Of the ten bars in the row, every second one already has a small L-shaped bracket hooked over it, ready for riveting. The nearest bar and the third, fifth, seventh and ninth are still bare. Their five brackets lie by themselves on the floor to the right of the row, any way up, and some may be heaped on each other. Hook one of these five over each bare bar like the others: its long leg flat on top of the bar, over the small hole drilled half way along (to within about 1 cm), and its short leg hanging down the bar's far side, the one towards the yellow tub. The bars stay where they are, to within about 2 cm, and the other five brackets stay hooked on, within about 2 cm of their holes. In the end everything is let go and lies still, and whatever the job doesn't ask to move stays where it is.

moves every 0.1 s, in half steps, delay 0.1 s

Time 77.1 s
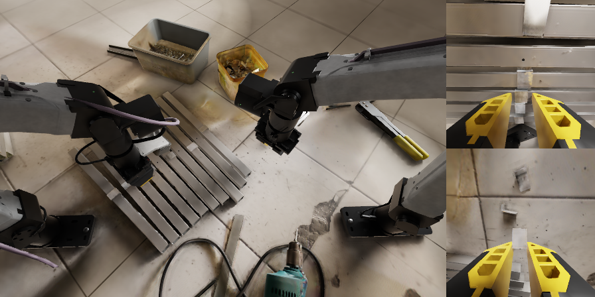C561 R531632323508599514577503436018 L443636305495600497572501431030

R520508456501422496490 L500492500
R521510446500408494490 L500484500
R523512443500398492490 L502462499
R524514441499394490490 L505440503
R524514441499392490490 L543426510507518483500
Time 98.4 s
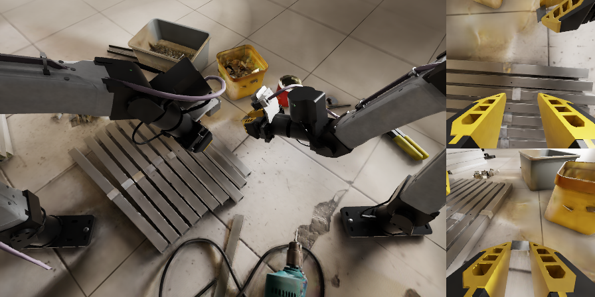C561 R514631348428545553558498581024 L481623327527592529573500432047

R519546486491504490490 L506484505
R519546486491504490490 L506484505
R516536489492504494490 L505486503
R510520493497504497490 L504490501
R503506497 L500492500
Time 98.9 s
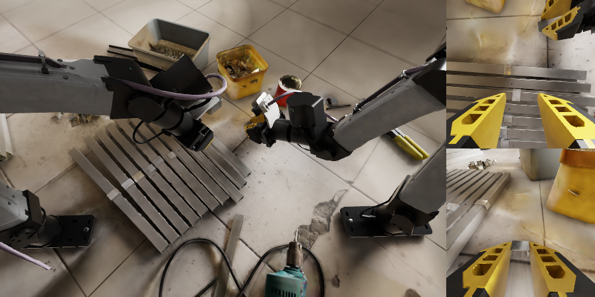C561 R516637346431550552559498581024 L482622328528591531573501432047

L500494500
L500494500
L500494500
L500496500
hold
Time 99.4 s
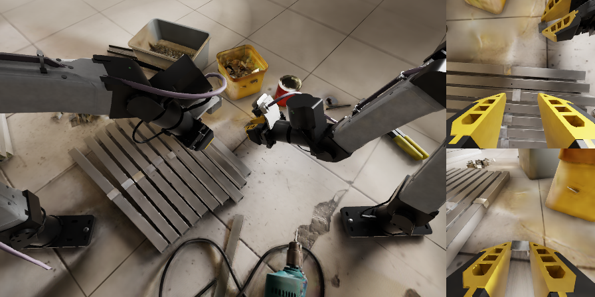C561 R517637346431550553560498580024 L482621328528591531573501432047

hold
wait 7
R500500500500498500527
R500500500500498500527
R500500500500498500521
hold
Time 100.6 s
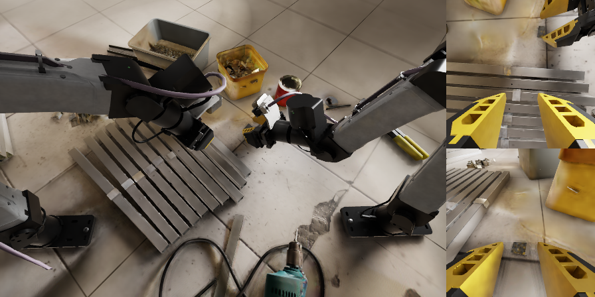C561 R517637346431550553560498580050 L482621328528591531573500432047

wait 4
R497486503503500503500
R493470504506500507500
R492446507507500508500
R490422509509500510500
R497396511512500505500
R503382516515498502500
